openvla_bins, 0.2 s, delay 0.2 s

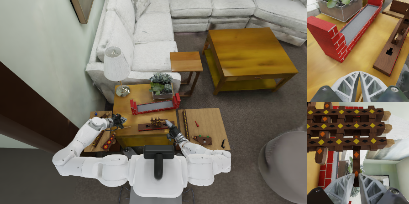R 116 157 1358, -56 -72 42, -2 -50 -87, 12. L -232 149 1344, 59 -6 81, 62 67 -40, 0. Camera 1389, -1 -50 -87

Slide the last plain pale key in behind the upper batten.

125 128 128 128 128 128 22 128 128 128 128 128 128 0
